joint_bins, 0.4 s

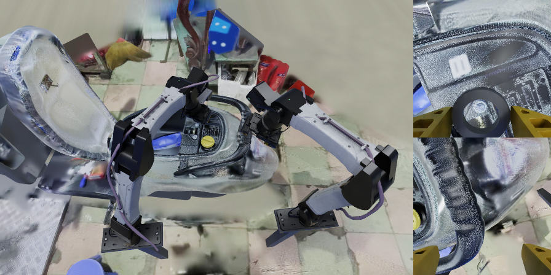R joints 32 82 78 -72 0 64, 246 -152 847, 21 13 -97, -49 -84 -23, 67. L joints -34 122 111 -62 1 -1, 404 39 780, 25 -17 -95, -55 -84 1, 47. Camera -162 44 1563, 51 -3 -86, -10 -99 -2

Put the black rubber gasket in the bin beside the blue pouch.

128 128 128 128 128 128 184 150 104 105 122 125 86 111
